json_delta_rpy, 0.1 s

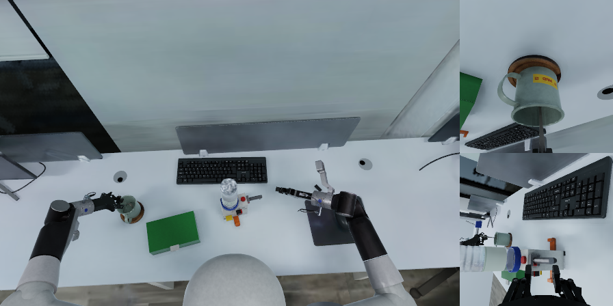R 482 -210 179, 43 80 -42, 11 -51 -85, 29. L 489 465 150, 45 -48 -75, 71 71 -2, 11. Camera 55 -5 1252, 50 0 -87, -4 -100 -2

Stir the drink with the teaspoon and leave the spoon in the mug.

{"right": {"grip": 0.43}, "left": {"position": {"x": -6.2, "y": 4.5, "z": -2.8}, "rotation": {"roll": -2.3, "pitch": -2.3, "yaw": 0.1}, "grip": 0.00}}
